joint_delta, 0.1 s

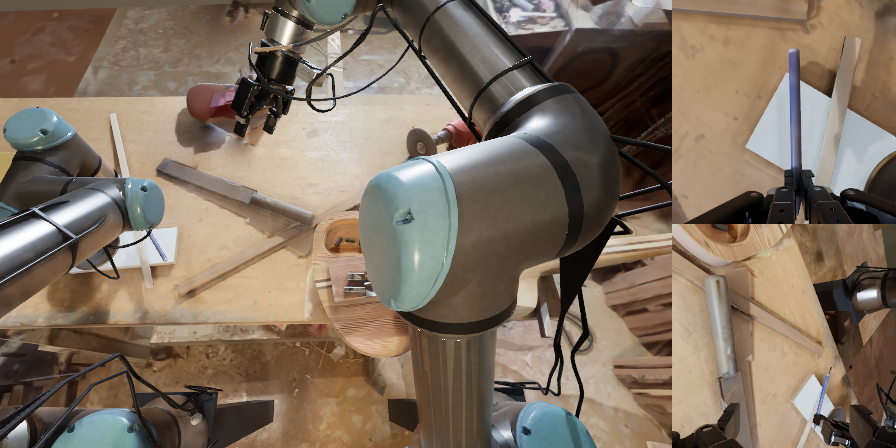R joints 107 -52 55 -69 -57 -45, 540 151 234, -49 42 -76, -64 42 64, 88. L joints 88 -86 127 -131 -90 -39, 428 429 63, 0 0 -100, -60 80 0, 8. Camera 77 1 757, 45 -2 -90, -1 -100 1

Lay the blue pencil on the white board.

L500522513465500499492
